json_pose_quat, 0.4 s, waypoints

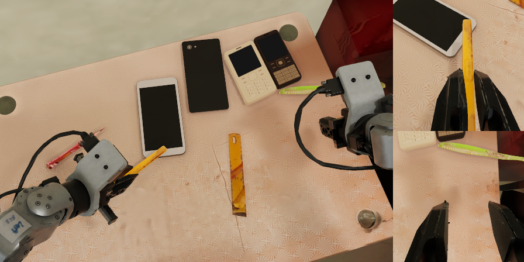R 284 -270 99, 50 1 -87, 2 -100 0, 38. L 285 56 49, 34 -67 -67, -88 -47 2, 10. Camera 98 -10 735, 32 -7 -94, -22 -98 0
{"right": {"position": [0.284, -0.270, 0.099], "rotation": [0.001, -0.966, -0.010, -0.257], "gripper": 0.038}, "left": {"position": [0.285, 0.056, 0.049], "rotation": [0.220, 0.784, -0.466, 0.345], "gripper": 0.010}}

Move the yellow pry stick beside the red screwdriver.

{"right": {"position": [0.284, -0.271, 0.099], "rotation": [0.003, -0.966, -0.011, -0.257]}, "left": {"position": [0.306, 0.114, 0.050], "rotation": [0.227, 0.769, -0.485, 0.349], "gripper": 0.000}}
